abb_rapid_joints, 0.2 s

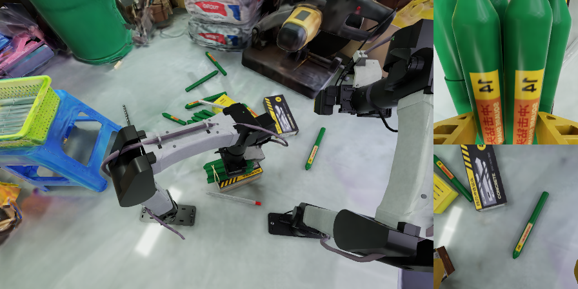R joints -12 76 98 -84 -6 -11, 273 -268 310, 49 2 -87, 1 -100 -1, 94. L joints -56 94 77 -79 -2 13, 157 14 129, -2 10 -99, -93 -37 -1, 41. Camera -69 10 712, 46 9 -89, 9 -99 -5
T_ROB_R: MoveAbsJ [-12.2,75.8,97.9,-83.6,-6.4,-10.9], vmax, fine, tool0;
T_ROB_R: g_MoveTo 94.0;
T_ROB_L: MoveAbsJ [-55.5,93.7,77.2,-79.0,-1.9,13.1], vmax, fine, tool0;
T_ROB_L: g_MoveTo 41.1;

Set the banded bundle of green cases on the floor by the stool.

T_ROB_L: MoveAbsJ [-53.7,87.5,80.8,-84.4,-2.2,13.6], vmax, fine, tool0;
T_ROB_L: g_MoveTo 29.8;
